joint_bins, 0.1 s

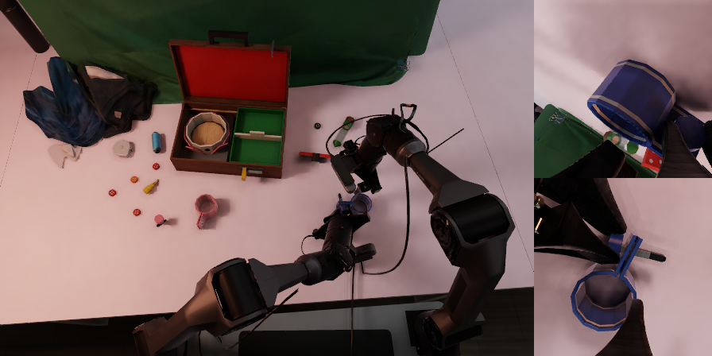R joints 15 114 -83 10 64 -102, 365 -172 64, -4 13 -99, 94 35 1, 65. L joints -67 127 -78 83 33 24, 289 -145 26, 70 -32 -64, -10 84 -53, 22. Camera -2 56 903, 42 -1 -91, -7 -100 -2

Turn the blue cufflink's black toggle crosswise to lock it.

128 130 126 128 127 128 168 128 128 128 128 128 128 29
